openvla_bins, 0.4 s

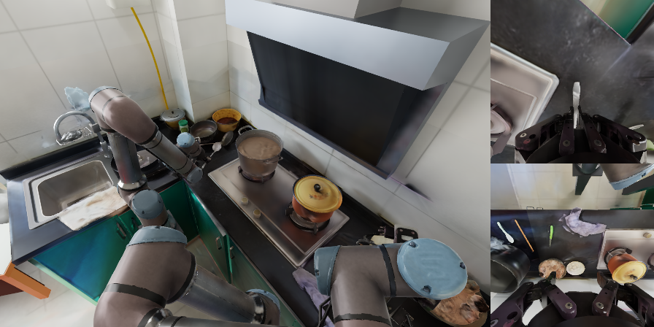R 363 280 567, 36 45 82, -62 -54 57, 87. L -240 -15 1398, 17 32 93, -93 -25 26, 10. Camera 999, 0 -72 -69

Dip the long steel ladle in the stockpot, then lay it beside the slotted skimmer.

128 128 128 128 128 128 254 128 133 133 128 128 128 0
